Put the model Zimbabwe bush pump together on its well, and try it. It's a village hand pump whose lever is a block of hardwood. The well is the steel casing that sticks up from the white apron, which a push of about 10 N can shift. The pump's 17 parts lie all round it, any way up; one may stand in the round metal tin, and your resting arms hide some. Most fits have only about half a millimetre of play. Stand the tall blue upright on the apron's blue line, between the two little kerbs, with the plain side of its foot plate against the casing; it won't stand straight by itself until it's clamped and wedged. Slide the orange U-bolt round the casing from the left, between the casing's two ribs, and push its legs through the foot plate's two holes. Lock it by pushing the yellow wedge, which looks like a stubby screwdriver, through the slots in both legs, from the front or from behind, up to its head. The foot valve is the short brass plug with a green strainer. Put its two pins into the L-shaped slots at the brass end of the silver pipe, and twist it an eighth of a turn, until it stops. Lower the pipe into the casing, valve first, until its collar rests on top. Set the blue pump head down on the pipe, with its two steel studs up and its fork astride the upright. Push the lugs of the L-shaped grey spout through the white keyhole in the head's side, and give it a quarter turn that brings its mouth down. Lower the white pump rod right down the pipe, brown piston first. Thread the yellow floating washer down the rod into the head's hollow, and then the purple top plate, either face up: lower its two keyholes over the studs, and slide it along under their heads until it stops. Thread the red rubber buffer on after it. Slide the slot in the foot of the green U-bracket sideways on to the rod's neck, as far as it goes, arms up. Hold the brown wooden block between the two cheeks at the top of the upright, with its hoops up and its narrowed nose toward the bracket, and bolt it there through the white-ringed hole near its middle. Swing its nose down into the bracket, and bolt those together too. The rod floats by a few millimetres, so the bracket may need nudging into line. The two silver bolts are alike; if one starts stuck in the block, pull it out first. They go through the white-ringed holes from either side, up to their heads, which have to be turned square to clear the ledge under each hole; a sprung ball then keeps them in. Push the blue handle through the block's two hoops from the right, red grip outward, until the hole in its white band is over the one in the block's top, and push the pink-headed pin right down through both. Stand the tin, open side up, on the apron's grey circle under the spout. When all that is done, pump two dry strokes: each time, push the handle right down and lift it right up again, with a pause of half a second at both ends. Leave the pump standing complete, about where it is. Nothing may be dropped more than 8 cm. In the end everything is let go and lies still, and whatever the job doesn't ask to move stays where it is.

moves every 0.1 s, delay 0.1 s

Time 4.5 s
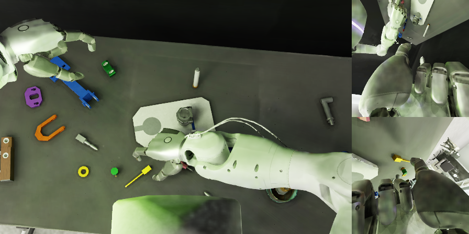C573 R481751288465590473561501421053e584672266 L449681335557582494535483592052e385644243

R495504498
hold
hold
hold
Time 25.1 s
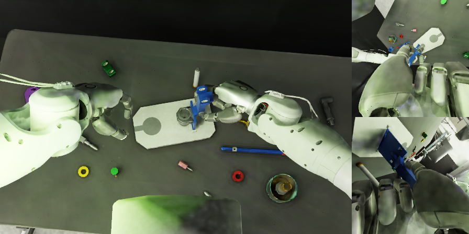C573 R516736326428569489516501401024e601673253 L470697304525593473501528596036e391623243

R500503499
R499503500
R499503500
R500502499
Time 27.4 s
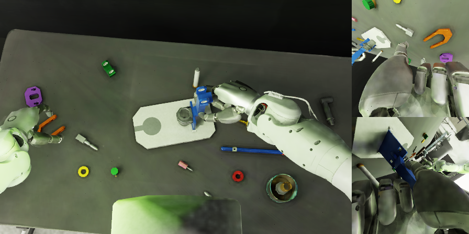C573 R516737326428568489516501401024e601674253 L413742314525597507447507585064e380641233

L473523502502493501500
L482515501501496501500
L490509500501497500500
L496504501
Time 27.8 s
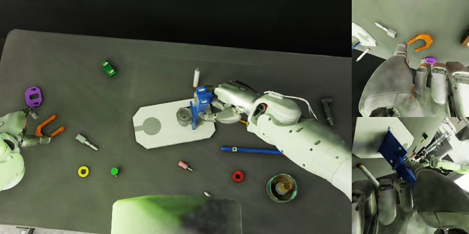C573 R516737326428568489516501401024e601674253 L402750315523597513439504579064e381645236

Le502498504
hold
hold
hold
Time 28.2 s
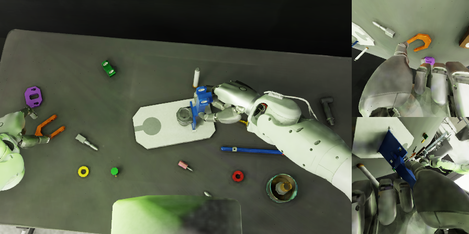C573 R516737326428568489516501401024e601674253 L402751315523596513438504578064e382645237

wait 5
L500506500
L500511500
L502516500
L503520501
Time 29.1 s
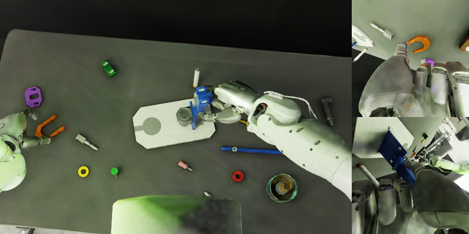C573 R516737326428568489516501401024e601674253 L402754315523596513438504578064e383646239

L502516501499501500496
L502510501
L502505500
hold
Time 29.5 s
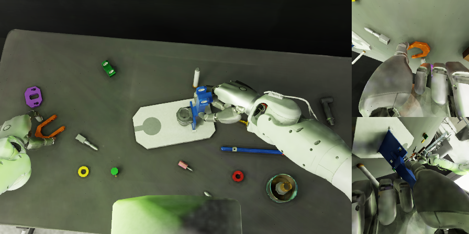C573 R516737326428568489516501401024e601674253 L403760316523597512439504579063e385649244

hold
hold
L500501501
L500502501
L500503500501499500500
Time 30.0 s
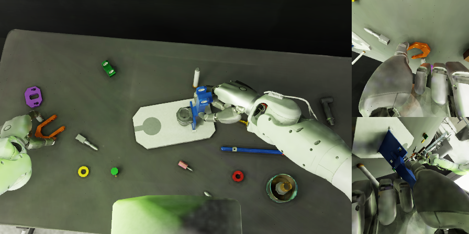C573 R516737326428568489516501401024e601674253 L403760316523597512439504579063e385650244

L500503500
L500503500
L499502500
L500502500
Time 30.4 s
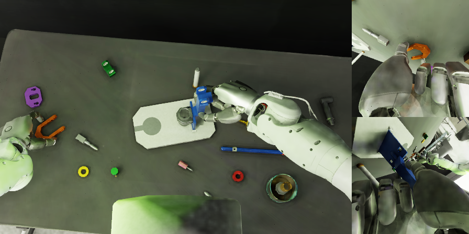C573 R516737326428568489516501401024e601674253 L403761316523596513438504578063e386650244

L500502501
L500500500
L500500500
hold
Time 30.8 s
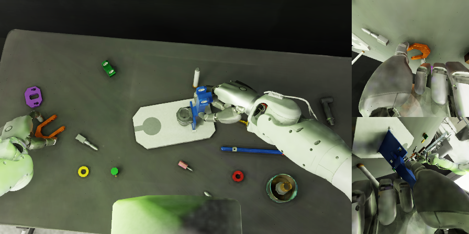C573 R516737326428568489516501401024e601674253 L403762316523596514438503578063e386650245

hold
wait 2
L500500500500500500460
L500500500500500500460
L500500500500500500460
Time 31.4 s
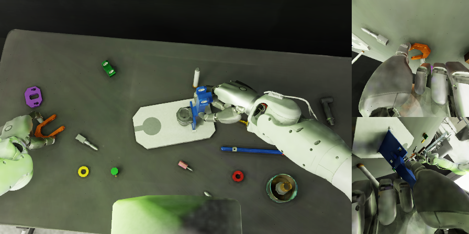C573 R516737326428568489516501401024e601674253 L403761316523596514438503578053e386650245

L500500500500500500460
L500500500500500500460
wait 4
L500494500
L500487500
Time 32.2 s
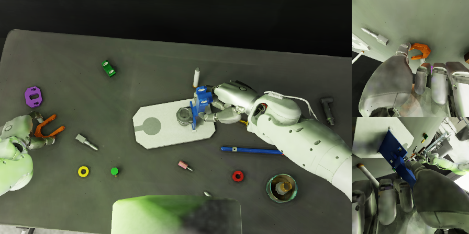C573 R516737326428568489516501401024e601674253 L403761316523596514438504578052e386650244

L504484501
L509485502501501500490
L523489504501504500490
L536494504501507500490
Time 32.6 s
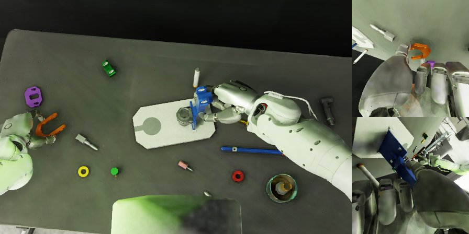C573 R516737326428569489516501401024e601674253 L407756316523596513439504580052e385647243

L548494506501509500490
L555493506501509500490
L558493506501510500490
L558494506501510500490e526492531
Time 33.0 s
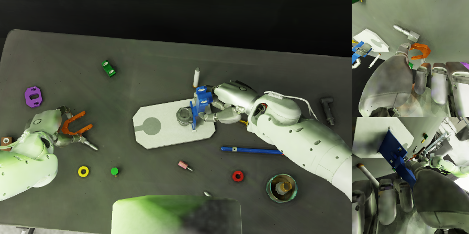C573 R516737326428569489516501401024e601674253 L428753317525596511450503587052e391645251

L558494507501510500490e531492532
L558494507501510501490
L558494506501510500490
L559494505501510500490
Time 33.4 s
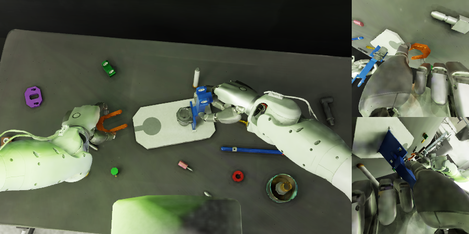C573 R516737326428569489516501401024e601674253 L454751319526596508464502593052e403642262

L556494505501509500490e539493524
L554494505501509500490e542492522
L546494505501508500490
L536496504501506500490
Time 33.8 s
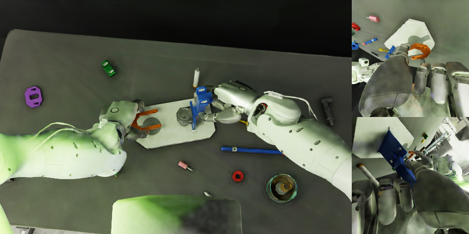C573 R516737326428569489516501401024e601674253 L477748320527596505477501597052e418641271

L523498503501504500490
L514498501e519493506
L506499501e515492504
L503498502
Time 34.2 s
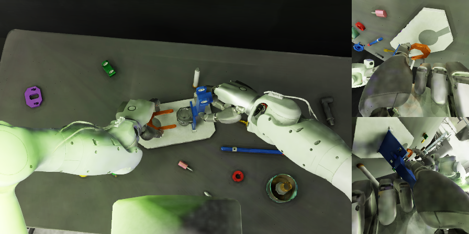C573 R516737326428569489516501401024e601674253 L486748320527596504482501598052e426640273

hold
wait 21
L502500500499501500490
L503500501498501500490
L503500501498500500490
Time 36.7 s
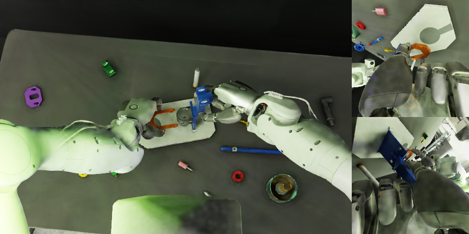C573 R516737326428569489516501401024e601674253 L487747321527596504482501598052e428639273

L503500500498500500490e512493502
L502500500498500501490e514491502
L503499501
L503500500
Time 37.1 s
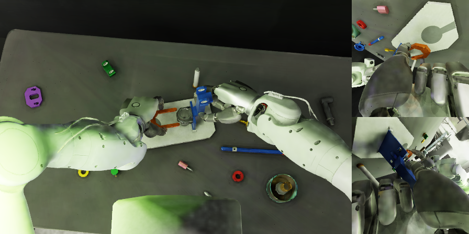C573 R516737326428569489516501401024e601674253 L488747321527596501483504598052e431637274

hold
L501501500
L502501500e511495502
L502501500e513494502
